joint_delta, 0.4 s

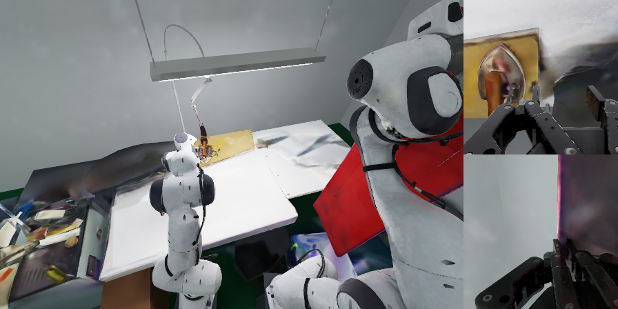R joints 27 -30 -15 -81 -105 104 -37, 317 -485 1829, 26 -94 20, 9 -18 -98, 9. L joints -4 23 18 -110 -11 158 1, 713 391 970, 42 14 -90, -30 95 0, 55. Camera -110 62 1908, 67 2 -74, 4 -100 2

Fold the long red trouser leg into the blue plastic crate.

R479525372543498583510491 L500500500500500500500499
